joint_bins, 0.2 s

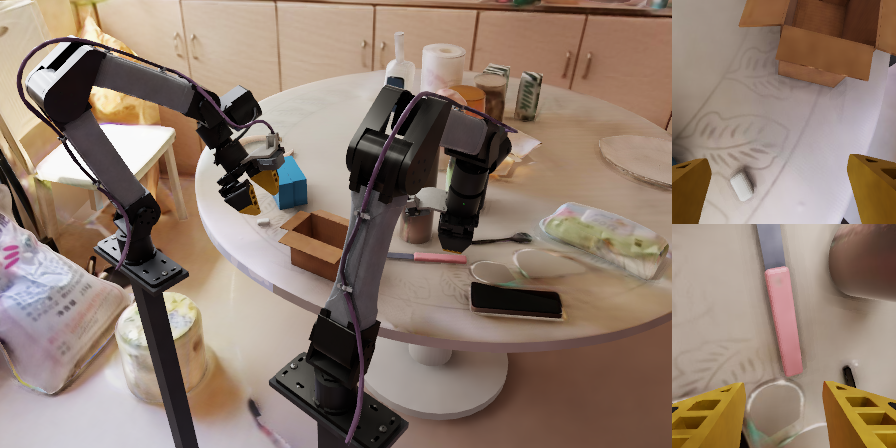R joints 3 110 82 -53 -9 -113, 391 -212 73, 15 17 -97, 87 44 21, 44. L joints -9 72 40 -39 33 51, 228 133 92, 19 -58 -79, -92 -39 7, 80. Camera -427 -637 730, 61 54 -57, 66 -75 0

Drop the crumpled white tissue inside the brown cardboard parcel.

128 128 128 128 128 128 117 123 130 137 118 107 104 185
